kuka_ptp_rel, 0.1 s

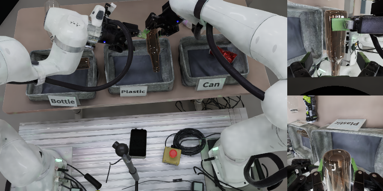R joints 15 -12 9 -133 48 128 -3, 438 -89 189, 0 61 -79, 1 -79 -61, 53. L joints -48 -11 10 -136 -82 136 23, 381 -44 217, -1 -88 -48, -1 -48 88, 87. Camera -188 -17 1033, 39 -3 -92, -7 -100 0

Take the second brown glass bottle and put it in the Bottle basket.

R: PTP_REL {A1 -0.02, A2 -0.07, A3 -0.04, A4 -0.09, A5 -0.06, A6 -0.06, A7 -0.16}
R: GRIP(12.8)
L: PTP_REL {A1 -0.38, A2 1.50, A3 -0.45, A4 0.98, A5 -1.21, A6 0.55, A7 0.67}
L: GRIP(86.8)
